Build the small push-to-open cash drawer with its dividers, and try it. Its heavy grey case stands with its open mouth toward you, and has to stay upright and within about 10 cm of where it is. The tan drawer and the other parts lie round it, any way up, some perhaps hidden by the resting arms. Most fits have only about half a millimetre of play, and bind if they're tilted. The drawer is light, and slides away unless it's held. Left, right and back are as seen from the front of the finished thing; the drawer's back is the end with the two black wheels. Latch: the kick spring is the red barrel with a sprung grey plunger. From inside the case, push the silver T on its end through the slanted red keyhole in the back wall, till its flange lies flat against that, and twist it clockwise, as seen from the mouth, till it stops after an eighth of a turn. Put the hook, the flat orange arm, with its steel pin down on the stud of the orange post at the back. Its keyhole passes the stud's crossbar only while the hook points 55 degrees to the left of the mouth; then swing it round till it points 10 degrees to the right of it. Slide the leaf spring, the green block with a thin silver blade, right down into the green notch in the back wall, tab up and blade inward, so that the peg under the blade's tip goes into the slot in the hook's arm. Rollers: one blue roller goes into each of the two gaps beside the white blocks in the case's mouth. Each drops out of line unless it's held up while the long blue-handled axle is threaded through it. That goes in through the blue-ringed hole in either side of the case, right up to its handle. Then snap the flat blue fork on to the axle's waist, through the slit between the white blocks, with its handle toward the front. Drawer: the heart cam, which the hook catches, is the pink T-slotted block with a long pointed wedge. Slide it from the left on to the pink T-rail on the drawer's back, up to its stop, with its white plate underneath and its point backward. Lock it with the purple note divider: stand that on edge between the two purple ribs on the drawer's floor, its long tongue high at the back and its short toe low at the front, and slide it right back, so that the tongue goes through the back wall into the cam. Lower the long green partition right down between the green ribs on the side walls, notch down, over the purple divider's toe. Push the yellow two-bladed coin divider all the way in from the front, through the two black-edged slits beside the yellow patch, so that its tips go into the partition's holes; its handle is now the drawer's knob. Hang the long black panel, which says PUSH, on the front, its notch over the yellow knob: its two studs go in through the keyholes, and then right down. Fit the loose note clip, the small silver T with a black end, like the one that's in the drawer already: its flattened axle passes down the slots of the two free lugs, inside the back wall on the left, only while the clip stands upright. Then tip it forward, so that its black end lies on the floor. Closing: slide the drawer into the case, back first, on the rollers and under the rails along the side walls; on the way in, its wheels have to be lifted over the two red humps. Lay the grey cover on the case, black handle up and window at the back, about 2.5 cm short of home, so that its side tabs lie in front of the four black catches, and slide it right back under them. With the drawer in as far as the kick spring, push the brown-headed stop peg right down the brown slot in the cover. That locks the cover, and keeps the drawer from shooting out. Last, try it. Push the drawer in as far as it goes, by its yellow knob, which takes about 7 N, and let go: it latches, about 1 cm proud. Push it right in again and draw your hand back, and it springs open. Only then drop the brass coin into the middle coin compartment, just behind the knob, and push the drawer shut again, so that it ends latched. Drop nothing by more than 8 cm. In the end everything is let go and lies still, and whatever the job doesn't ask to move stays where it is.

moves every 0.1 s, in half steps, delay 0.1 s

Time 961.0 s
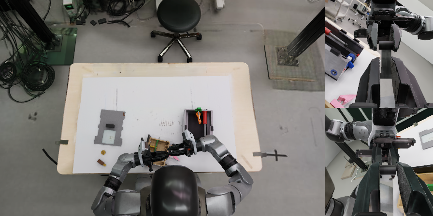C572 R508737281402509481489553584017e575718253 L511740281598495517511444418010e449725232

R500500500500502500483
hold
hold
hold
hold
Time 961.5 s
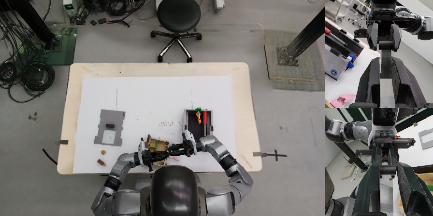C572 R508737281402509482489552584017e575718253 L511739280598495517511444418011e449725232

L500500500500500500514
L500500500500500500509
L500500500500500500507
hold
hold
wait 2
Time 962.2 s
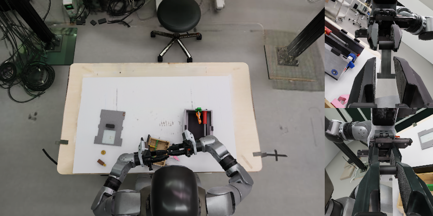C572 R508737281402509482490552585017e575718253 L511740281598495517512444418019e449725232

hold
L496500498
L492500496
L488500497
L484500499
L486500499
L490500500
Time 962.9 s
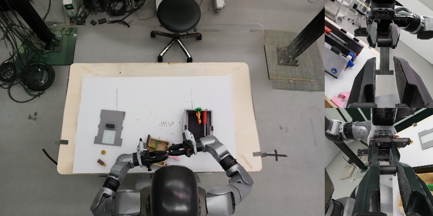C572 R508737281402509482489552584017e575718253 L509740280598495517511444418019e448724231

L494500500
L496500502
L496500502
L496502500
L496502500
L496502502
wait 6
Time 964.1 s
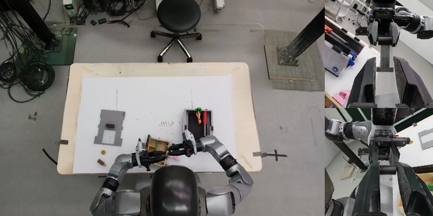C572 R508737281402509482489552584017e575718253 L508740280598495517512444418019e447724231

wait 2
R498512506510504492490 L470502495502496504480
R495524512519508483490 L441504491502494508480
R494524510517506483490 L448504492500494506492
R492524510519504483490 L446502497502488510500
R495526512521506479490 L434506495505482518500
